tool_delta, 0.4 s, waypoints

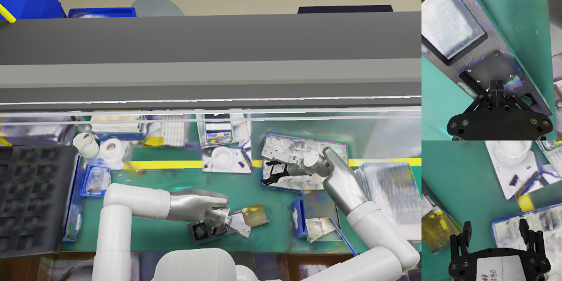R 197 1136 411, -54 82 20, 35 0 94, 69. L -8 1265 226, 0 100 -1, -33 0 -94, 2. Camera 1315, -2 90 44, 100 2 0

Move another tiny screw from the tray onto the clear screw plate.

R500500500 L500499487501499500498
